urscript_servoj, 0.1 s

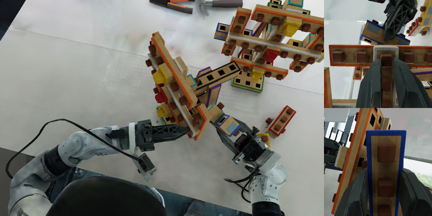R joints -20 -39 18 22 67 -49 70, 282 -129 188, 34 82 46, 81 -50 30, 31. L joints -27 44 -28 -29 36 -21 -16, 244 -38 190, 35 -94 2, 2 -1 -100, 13. Camera 90 -33 687, 37 9 -92, 24 -97 0
servoj([-0.3448, -0.6727, 0.3225, 0.3915, 1.1652, -0.8488, 1.2272]) # right
rq_move(158) # right
servoj([-0.4777, 0.7594, -0.4973, -0.5066, 0.6360, -0.3586, -0.2837]) # left
rq_move(214) # left

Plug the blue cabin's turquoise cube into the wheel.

servoj([-0.3211, -0.6741, 0.3293, 0.3586, 1.1524, -0.8565, 1.1976]) # right
rq_move(255) # right
rq_move(255) # left
